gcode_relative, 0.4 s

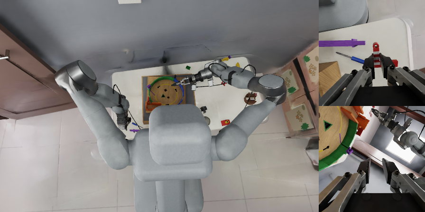R 427 -59 282, -15 95 -26, -50 16 85, 26. L 220 280 83, -16 6 -99, 6 100 5, 11. Camera -43 50 1316, 31 -1 -95, -5 -100 0

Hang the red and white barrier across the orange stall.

T1 G91 G1 X-0.5 Y3.6 Z-1.4 A0.0 B0.0 C0.0 S25.8
T2 G91 G1 X19.7 Y-18.3 Z52.9 A-0.9 B-4.8 C-7.2 S0.0
